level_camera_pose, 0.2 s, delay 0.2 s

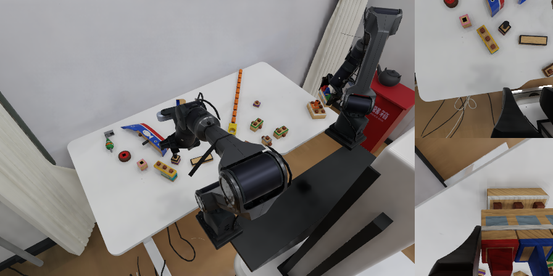R 567 834 961, -26 97 0, 6 1 -100, 95. L -81 635 493, -20 94 26, 90 7 42, 37. Camera 932, 0 77 64, 100 0 0
R642708490474597500506501400095 L480659373480594526590507542037

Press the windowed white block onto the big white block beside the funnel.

R641712489474597499506501400054 L480659373480595526590507542036
